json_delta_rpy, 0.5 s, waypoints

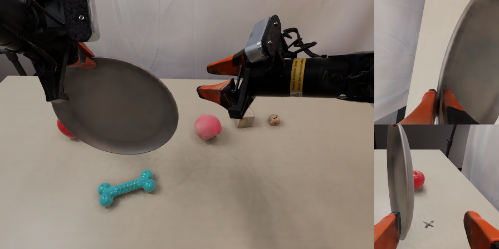R 322 -56 276, 42 85 -31, 91 -39 16, 62. L 321 160 312, 67 -22 -71, -74 -17 -65, 3. Camera -16 -11 499, 70 -1 -71, 1 -100 2

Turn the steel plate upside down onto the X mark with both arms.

{"right": {"position": {"x": -15.4, "y": 6.1, "z": -6.1}, "rotation": {"roll": 0.6, "pitch": 2.0, "yaw": 2.5}}, "left": {"position": {"x": 5.3, "y": -2.4, "z": 17.9}, "rotation": {"roll": -1.9, "pitch": -4.0, "yaw": 0.1}, "grip": 0.00}}
